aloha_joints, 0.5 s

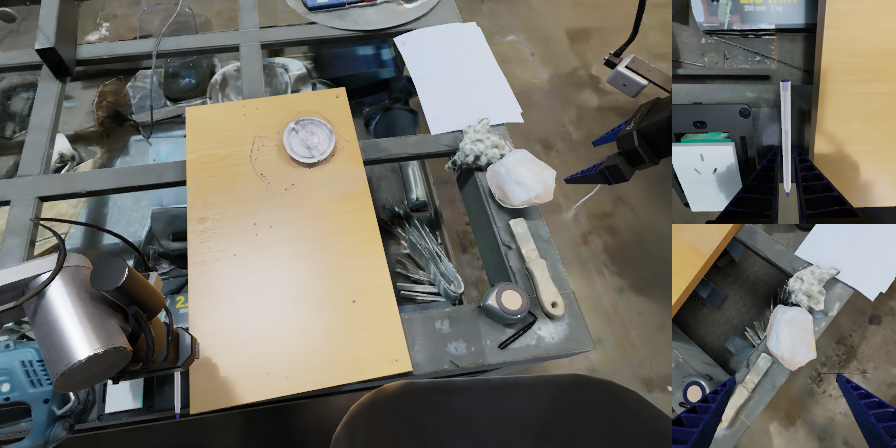R joints -71 -73 30 -62 -98 96 -125, 482 -352 146, 26 41 -88, 70 -70 -12, 103. L joints 89 119 86 -137 92 67 26, 230 290 -3, 1 0 -100, 12 -99 1, 16. Camera 134 45 668, 44 -2 -90, -5 -100 0
[1.557, 2.076, 1.500, -2.392, 1.614, 1.167, 0.460, 0.15, -1.232, -1.280, 0.521, -1.074, -1.717, 1.667, -2.190, 0.99]

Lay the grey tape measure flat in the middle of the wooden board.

[1.397, 1.976, 1.641, -2.388, 1.868, 1.376, 0.529, 0.44, -0.962, -1.442, 0.451, -1.585, -1.823, 1.557, -2.156, 0.92]
